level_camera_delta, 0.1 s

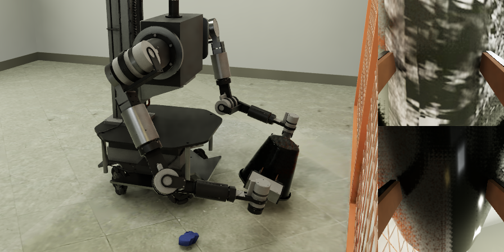R 331 805 1636, 33 0 94, -89 -34 31, 64. L 403 808 1818, -34 0 -94, -89 -33 32, 64. Base. Camera 991, 0 34 94, 100 0 0

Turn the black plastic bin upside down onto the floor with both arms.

R499514500493500482498 L500513500494500482496 B500500500
